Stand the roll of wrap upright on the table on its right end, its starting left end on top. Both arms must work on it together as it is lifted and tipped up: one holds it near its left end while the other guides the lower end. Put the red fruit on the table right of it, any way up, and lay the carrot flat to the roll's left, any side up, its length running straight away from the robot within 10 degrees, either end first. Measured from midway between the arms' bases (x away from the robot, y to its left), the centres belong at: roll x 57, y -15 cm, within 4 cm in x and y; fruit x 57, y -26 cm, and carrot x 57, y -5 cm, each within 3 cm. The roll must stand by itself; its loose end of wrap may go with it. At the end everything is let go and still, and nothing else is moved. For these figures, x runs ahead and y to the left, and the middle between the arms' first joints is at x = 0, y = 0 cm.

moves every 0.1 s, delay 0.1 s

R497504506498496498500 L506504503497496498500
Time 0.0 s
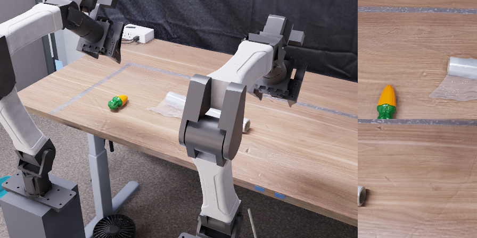C532 R560645501536565567589498455073 L450641556537563569589498454074

R494508513495492496500 L511509506494492496500
R490514523491487493500 L520516512490487494500
R488521530488483492500 L525522516487482492500
R489525532486481490500 L527525518485479491500
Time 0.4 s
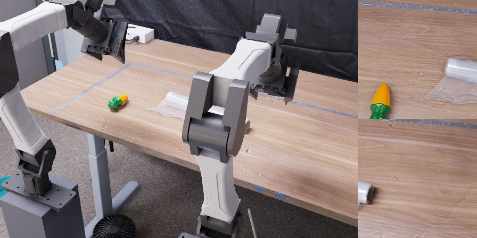C532 R557647506531566568593493464073 L454643558535565567591493460074

R490525531486481489500 L527524518485476490500
R490522531487480488500 L527522518485475489500
R490521531487480487500 L527523516484475489500
R490521531487480487500 L526525514483475490500
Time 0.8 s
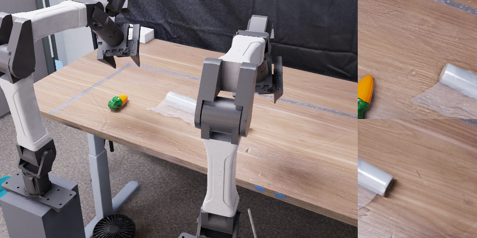C532 R552654516523573564597482485073 L463650565528572563596480480074

R490523531486480487500 L525527512482475491500
R490524530486479487500 L524529510482476491500
R490526528485479487500 L524530510481476491500
R489527525483479487500 L524530509481476491500
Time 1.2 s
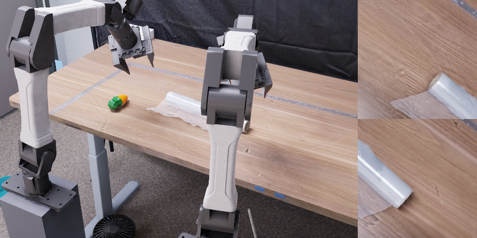C532 R548659527519577562595470508073 L473656571523578558595468505074

R489528524482479487500 L525530509481476491500
R488529523482479487500 L526530508480476491500
R488530521482479487500 L526530507480476491500
R489531520481479487500 L527531507479477491500
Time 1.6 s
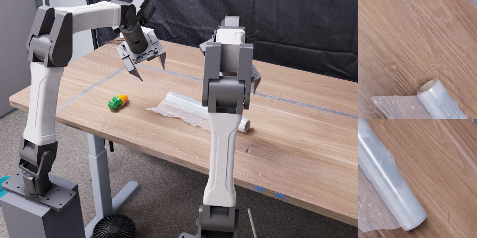C532 R543665538515581556587462532073 L481662577519584551587462531074

R489531520481479487500 L527532505479477491500
R494525510484485490500 L518526499483484494500
R494524506485486491500 L516524497484485495500
R495522504485487492500 L515522496484486495500
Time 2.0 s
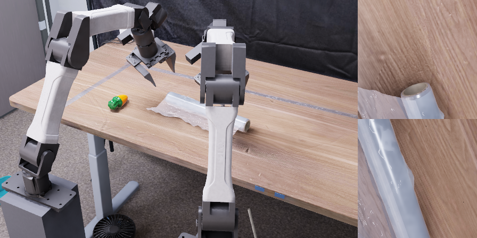C532 R540671547514586550575458552073 L489669582518589542576460552074

R494522509486487492500 L517521500485486495500
R495521504488490493500 L512521497488490497500
R495523499487491494500 L509522494488491498500
R496521497488493494500 L507520494488492499500
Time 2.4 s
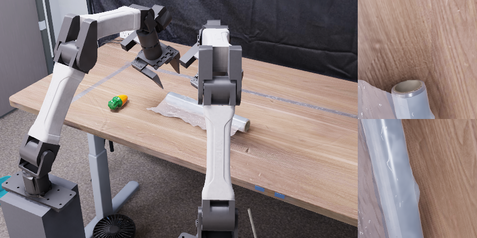C532 R538673552514588546566457562073 L494671584519591537566460563074

R498519500489493495500 L509518496489492499500
R497519500490494495500 L508518496490493499500
R497519499489494495500 L506519494490494499500
R496519498490494495500 L506519494490494499500
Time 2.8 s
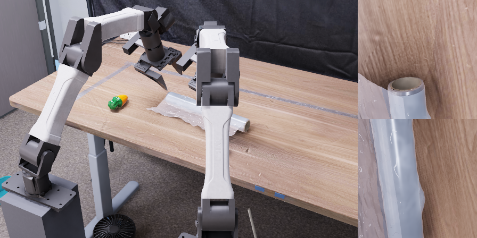C532 R537675554515589543560458568073 L496673585519592534561462570074

R496520498490494495500 L507519495491495499500
R497519496490495496500 L506518495492495500500
R498517496491496497500 L503516494493497501500
R500516494492498498500 L502514493493498501500
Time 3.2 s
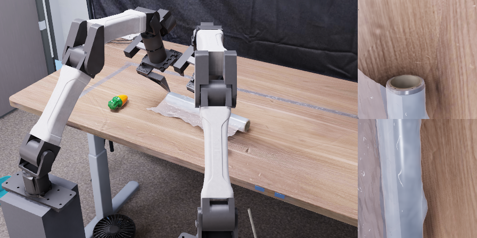C532 R536676556515590541556458572073 L498675586520593531557463574074

R500515492493499498500 L501513493494499501500
R500515492493499498500 L500513493494499502500
R500515493493499498500 L500514493495499502500
R500515493493499498500 L499513494495500502500
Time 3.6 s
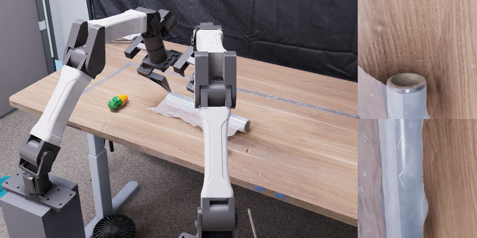C532 R536676556515590540555459573073 L498675586520593530556464575074

R500514494494499499500 L500509495497500501500
R499509495496499499500 L499505497
R499503498 L500502499
hold
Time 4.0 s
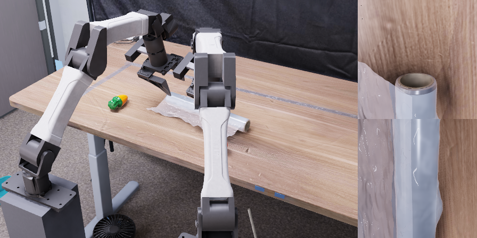C532 R536680554516592535554462575073 L498678585519595527556467576074

hold
hold
hold
hold
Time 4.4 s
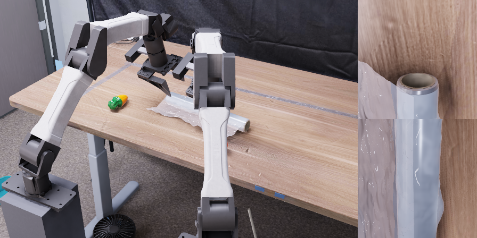C532 R536680554516592535553462576073 L498678584518595526556468577074

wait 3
R501506503 L501504503500500500500
R502512506500501501500 L503510506
R503522511499501501500 L505521509499500501500
R504528515 L506528512
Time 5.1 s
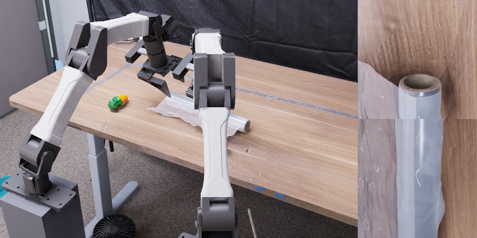C532 R536681555516593534553463576073 L498680584518595526556469577074

R503522514500501502500 L506523512499500501500
R503517512 L506516512
R504510512503500502500 L506508512
R504506512503500502500 L505504510
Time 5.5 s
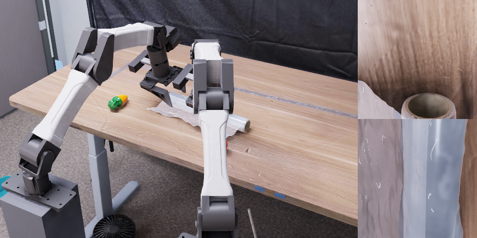C532 R536690557516594530553466577073 L500689586515596522557473578074

R504508512503500502500 L504505510
R505509511503501502500 L504508509
R505508508502501502500 L503508508
R505507508502501502492 L503507507501501499492
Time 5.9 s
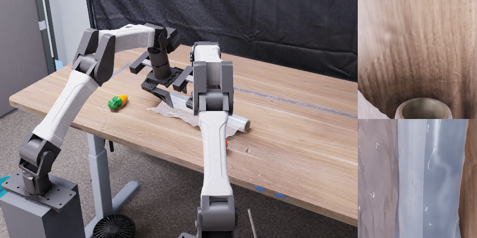C532 R536693558516594531553466577073 L500691587516596523557472578074

R505506509502501502492 L502507507501501500492
R505505508503501502490 L502507507500501500489
R505504507503501502495 L502505507501500499494
R504504506502501502500 L502502506501500499495
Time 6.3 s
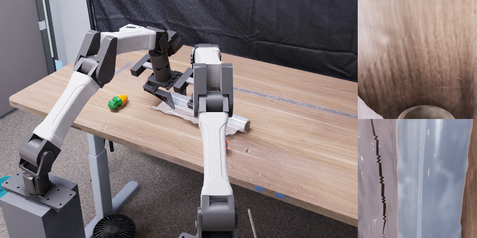C532 R537695560516594531553465577057 L501694588516596523557472578058

R503505503 L501504505
R503506503 L500505504
R504505504 L500506505
R503505504 L500506505
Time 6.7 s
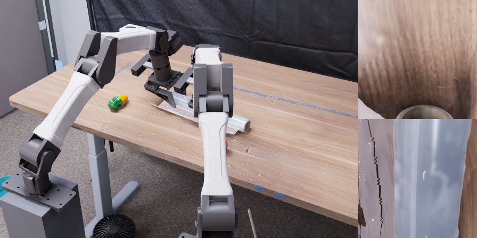C532 R537695560516594531553465577057 L501693588516596523557472577056

R504505504 L501505504
R503504503501500503492 L501504504500500500492
R503503503501500503492 L500504504500500500492
R503503503501500502483 L500503504501500500483
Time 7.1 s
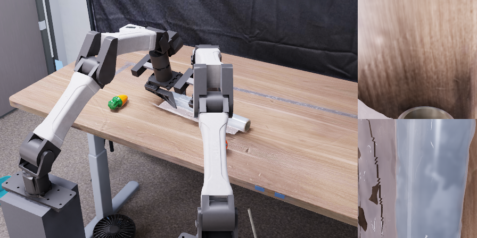C532 R537695560516594531553465577049 L502694589517596523557471577048

R503503502501501502483 L499505501500501501483
R503503502501501502483 L500502501500501500483
R503502502501501502483 L499501502500500500483
R503502502501501501492 L500501501500500500492
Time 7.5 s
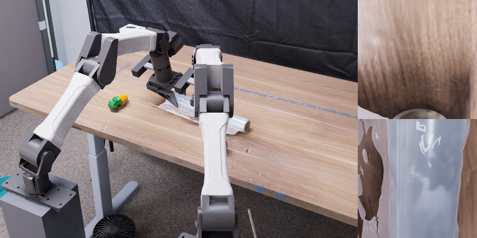C532 R537696561516594532553465577040 L502694589517596523557471577040

R503502502501501501492 L500501501500500500492
R502502501500501501492 L499501500500500500492
R502502501
R502502501
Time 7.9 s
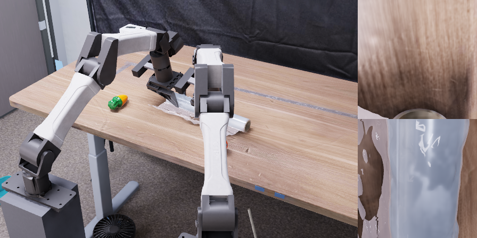C532 R537696561515594532553465577040 L502694589517596523556471577040

R501502500
R501502499 L499501499
R501502499 L499502498
R501502499 L499501498
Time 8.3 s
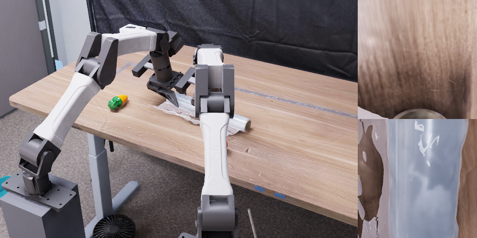C532 R538696561515594532554465577040 L502694589517596524556470577040

R501502499 L499502498
R501502499 L499501498
R501502498 L498501498
R500501498 L498501498
R501501498 L498501498
R501502498 L498501498
R500501499 L499501498
L498501498
L499501498
R500501499 L498501498
R500501499 L498501498
L498501498
L499501498
L498501498
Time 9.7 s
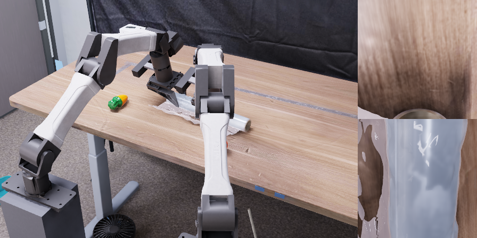C532 R538696561514594532554465577040 L502694590518595524556470577040

R500501499 L498501498
L498501498
L498501498
L498501498
R500496499502499500490 L499493498502500502490
R500490500504499500490 L499485499504500502490
R500483500510498500490 L498471497509499502490
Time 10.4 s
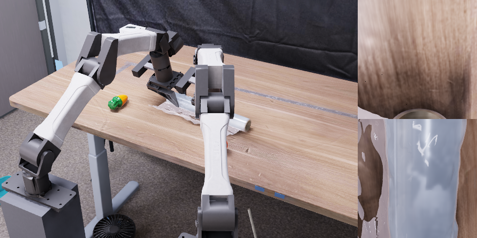C532 R538696561514593533554465576040 L502694590518595524556470577040

R499475500515497500490 L495458496515497502490
R500469500520497501490 L495445494520496503490
R501462506525497501490 L497432499525496502490
R503458513530498501490 L501424504531497501490
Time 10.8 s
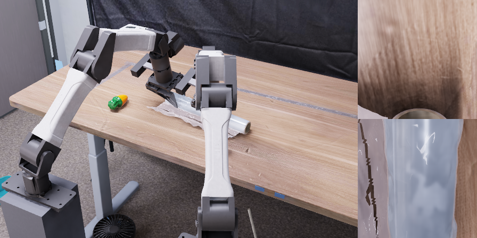C532 R537695558512591540555460574040 L501691585514594531557467575040

R505456516533498500490 L503420505533498500490
R506455518535499500490 L506419505534499500490
R508454519536499501490 L508418505535500500490
R509454519537501500490 L510420504535501500490
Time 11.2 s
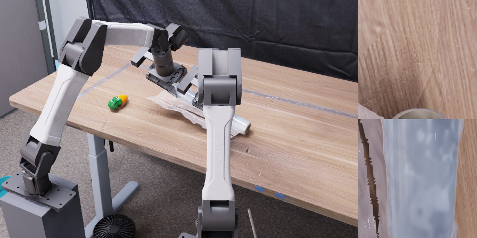C532 R537692557508580559557448563040 L502680582509584553559453566040

R509454518536501501490 L511421502535502500490
R510454517536503501490 L514422500534504501490
R510454515535504502490 L515423498533505501490
R511455513535505503490 L517425495532506502490
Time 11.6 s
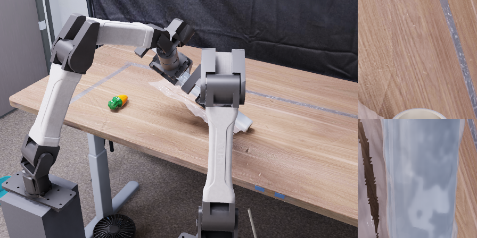C532 R539688559507561579561435545040 L505668581507567574563439549040

R511456510534506503490 L518427492531507503490
R511456509533507504490 L521428490531508504490
R512456507532508505490 L522430489530509505490
R512457506532509505490 L524431488529510505490
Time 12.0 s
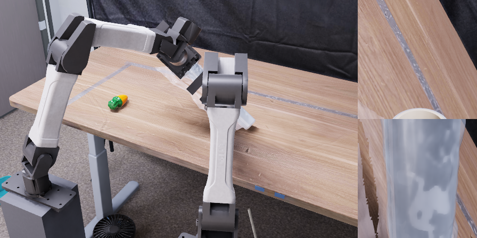C532 R542685561509540591569431523040 L511657579510546588570434527040

R512458507532510505490 L525433488528511506490
R512458507531511506490 L526435488528511507490
R513458506531512506490 L528435487527512507490
R515459504529514507490 L531437485526513508490
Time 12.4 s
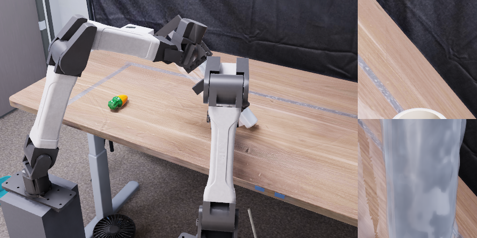C532 R545682562516520597577436500040 L519648576516526595578437504040

R517461502528515507490 L535441485525515508490
R520465499525517508490 L539446484523515508490
R521470497523519509490 L542452484522516509490
R523472496522520510490 L545454485521517510490
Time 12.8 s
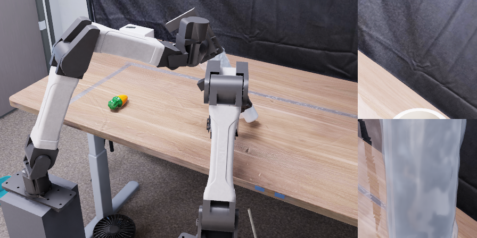C532 R548679564526501597583448478040 L528639572526508596584449482040

R523469497522521511490 L546453485521518510490
R523467499521522511490 L546452485520519511490
R522466500520522511490 L545452485519519511490
R521470499518522512490 L546457485517519511490
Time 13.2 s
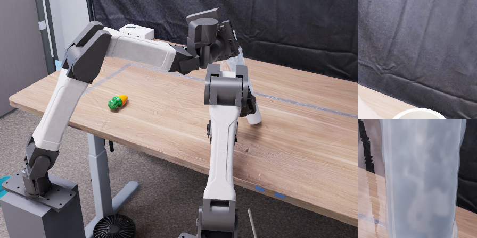C532 R554679565543492590583465457040 L541635569542500591585466461040

R519476498516522513490 L546463485516519512490
R517483497513522514490 L545472485513519513490
R514488496510521514490 L542479486511518513490
R509488496507516510490 L530480489508514509490
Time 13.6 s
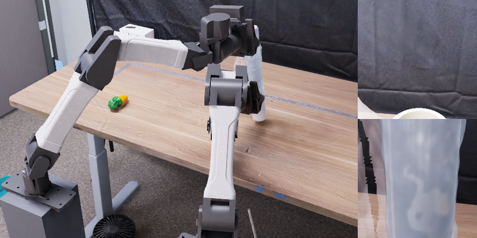C532 R561677565561489579577485438040 L555631566559496581580486441040

R505492496505514508490 L523485490506511507490
R502494497504511506490 L518489492505509505490
R501496498503510505490 L516490494504508504490
R500494498502509504490 L513489494503507503490
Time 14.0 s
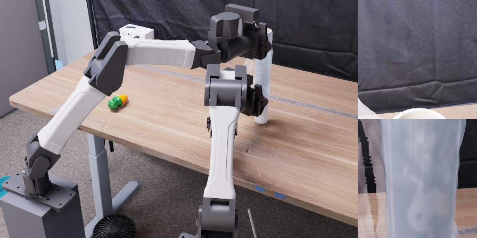C532 R564679565571492570570496429040 L563634564568499573573497432040

R498492499502507502490 L507487496503504501490
R497494499501505500490 L503489497502502499490
R496497499501503499490 L501492498
R496500499 L501495499
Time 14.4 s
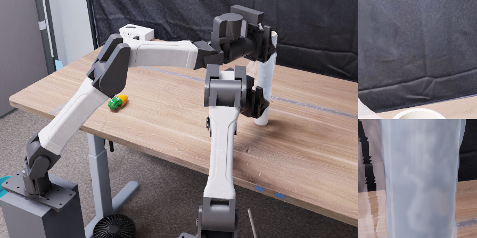C532 R565680565574493567567500426040 L565634563572500570570501428040

R495503499 L500498499
R495505499 L500500500
R494504499497501499490
R494505498496501499490 L500500499498500498490
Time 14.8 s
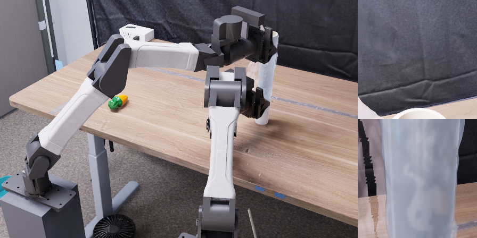C532 R566680565575491566566502425040 L566634562572498569569503428040

R494505498496501500490 L499500499497500498490
R494505498496501500490 L499500499497500499490
R494505498496501500490 L499500499497500499490
R493505498496501500490 L499500499497500499490
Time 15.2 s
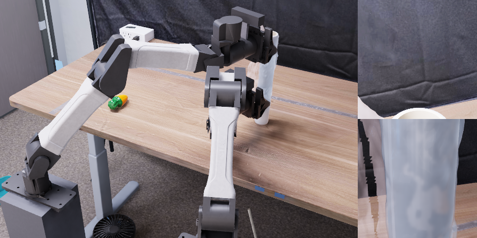C532 R566680565575490566566502425040 L566634562572497569569503428040

R494505498496501500490 L499500499497500499490
R496505497496501500490 L499500499497500499490
R497505497496501500490 L499500499497500499490
R497505497496501500490 L499500499497500499490
R497504497496501500536 L499500499497500499535
R497504497496501500536 L500500499497500499535
R497503498497501499528 L499499499499500500527
R497493501502499498506 L500490501503500499506
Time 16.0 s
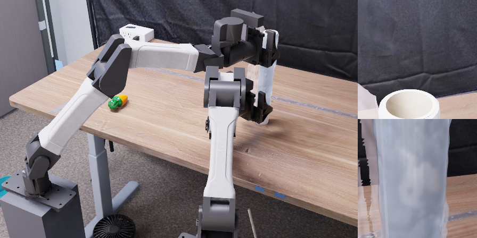C532 R566684564577495564564498423072 L566638562572502569569498428072

R498486503504498498500 L500486501505500498500
R500485504505498498500 L500486501505500498500
R500485504505498498500 L500486501505500498500
R496483500505499499500 L496484497504500498500
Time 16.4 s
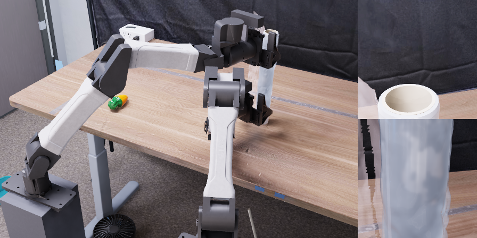C532 R565685563577496564564497423074 L566638562572503569569499428075

R491484495504499499500 L492484493503500498500
R483484488 L484482485
R476478483503499499500 L477476480502499497500
R475469483505500500500 L476470476502500496500
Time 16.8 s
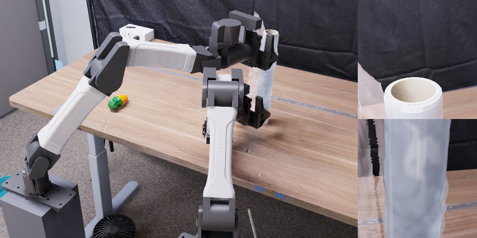C532 R562687560576497565565495424074 L563639560572504570570501428075

R479464485507501500500 L480467476502500494500
R485467487507502500500 L484469481502500494500
R493475491506502500500 L489479489502499496500
R495481491504502500500 L490488492
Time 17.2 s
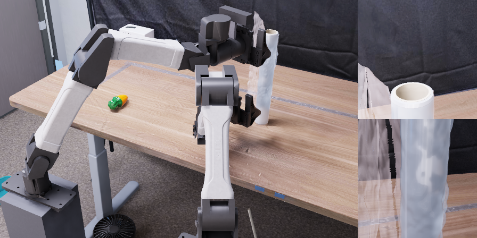C532 R554681556574495567566497425074 L557632553572500569569500428075

R495483492503502500500 L491493492
R494481492503502500500 L491493491
R493478493504501500500 L492489490
R493478494505501500500 L491485491
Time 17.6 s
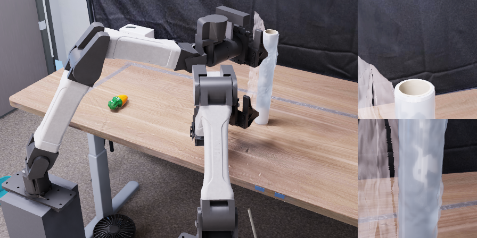C532 R552681554575495566566496425074 L554632552572501570570501428075

R494480493504501500500 L491485491
R494481494504502500500 L491486492
R496482495504502500500 L494488493
R498482497504501500500 L496491495
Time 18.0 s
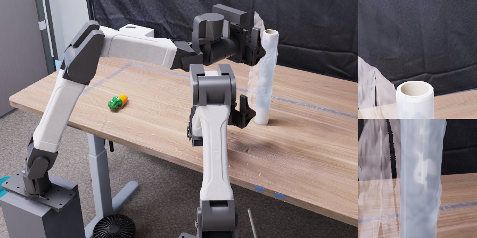C532 R550680552575495566566496425074 L552630550572500570570501428075

R500483498504501500500 L497492496
R501484499504501500500 L497493497
R501484499504501501500 L497493497
R501484499504501501500 L498492497
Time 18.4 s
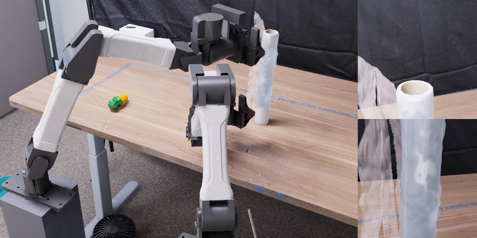C532 R550679551575495566566496425074 L552629549571500570570501429075

R501486500504501501500 L499493498
R501493500 L500496499
hold
R500502500 L500502501
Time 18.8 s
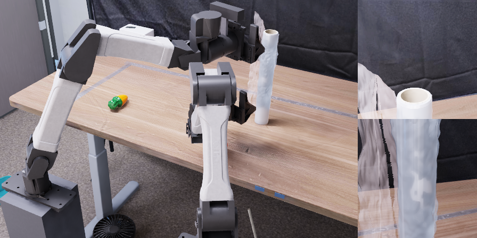C532 R550675551576492565565499424074 L551627548572498570570500428075

R500502501 L500503501
R500502501 L500503500
R500502501 L500503500
R500502501 L500503500
R500502501 L500502501
R500502500
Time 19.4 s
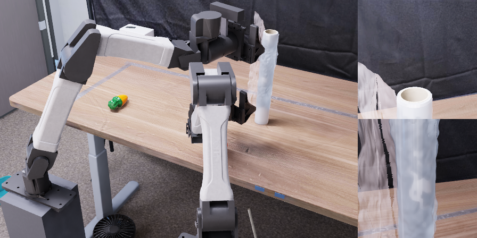C532 R550675551576492565565500424074 L551627548571498570570500429075

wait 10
R499502499498499500500 L493501502498500501500
R498502497 L486502503497499501500
R496501494497499502500 L473502505496498503500
R494500491497498503500 L463499509494497503500
R491497489496498504500 L456496512494496503500
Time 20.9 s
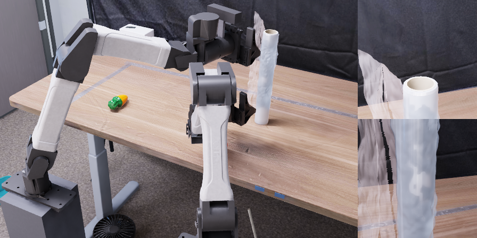C532 R550677550576495565565498424074 L547629549571502571571501429075

R488492488497497504500 L455496512493496502500
R487492487497496505500 L457502509492497503500
R486495486496496506500 L459509507492497504500
R487498485494496506500 L460515507491498505500
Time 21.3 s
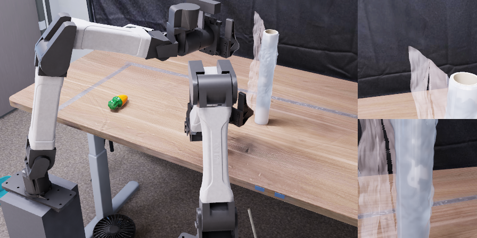C532 R547676546575501567567497425074 L532627553566507574575499433075

R487499485494496506500 L460517507491498506500
R486501484493495506500 L460518507491498505500
R485502484493495506500 L461517507491497505500
R485502484493495506500 L461519505492498505500
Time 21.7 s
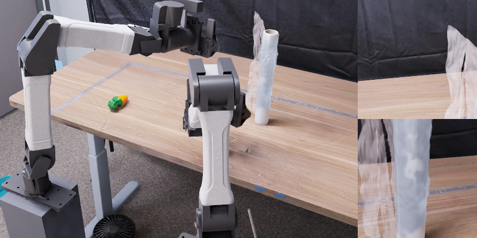C532 R544675542573509568568497427074 L519630557563515577577499437075

R485502485493495506500 L462520506492498505500
R485503484493495506500 L462523505492498505500
R485503483493495507500 L463523506491498504500
R485504483493495507500 L464524505491498504500
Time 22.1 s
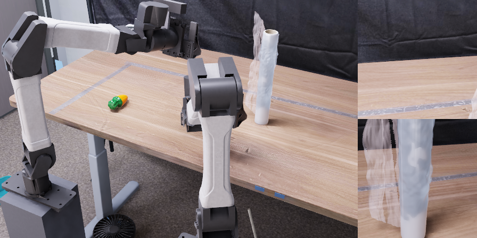C532 R541675538570517570571496430074 L506635560558522578580499440075

R486504482492495507500 L464525505492498504500
R486505482492495506500 L465526504492498503500
R485507482492495506500 L466527504492499503500
R485508481492495506500 L467527504492499503500
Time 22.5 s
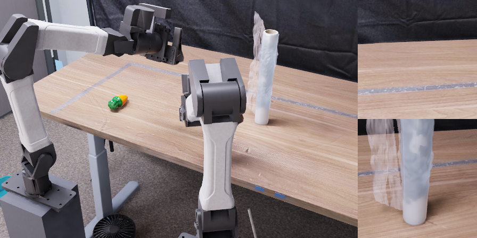C532 R537675533566525571574496432074 L494642563554530579583499444075

R485508481492495507500 L468527504493499503500
R485507481492495507500 L469529503493499503500
R485506481493495507500 L470530503493499503500
R485507482493495507500 L471529504494499503500
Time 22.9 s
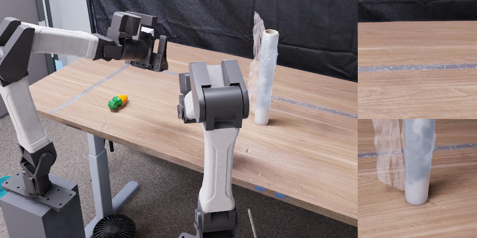C532 R534676529562533571576496435074 L482651565550537579585498447075

R485508481493495507500 L471528504495499503500
R485508481493495507500 L472526505496500502500
R485508481492495507500 L472524506496500502500
R485508481493495507500 L473522508497500501500
